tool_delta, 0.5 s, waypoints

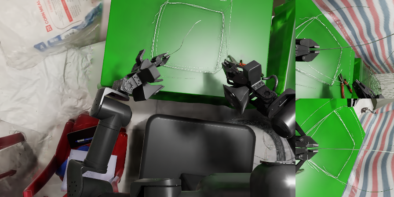R 294 1021 182, -43 60 68, 85 1 53, 3. L 66 1017 215, 70 41 59, 52 28 -81, 4. Camera 1165, 0 100 6, 100 0 0

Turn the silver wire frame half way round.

R523501484500501500497 L523491488501501501496
